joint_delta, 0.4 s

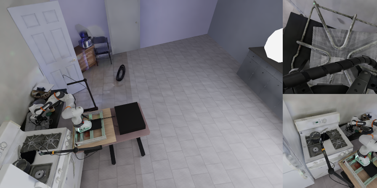R joints -80 80 66 -93 -65 110 -102, 552 -260 -117, -10 23 -97, 97 25 -4, 88. Camera -526 1364 1767, -19 -69 -70, -96 26 0

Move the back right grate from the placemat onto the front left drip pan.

R507501502506510518489499
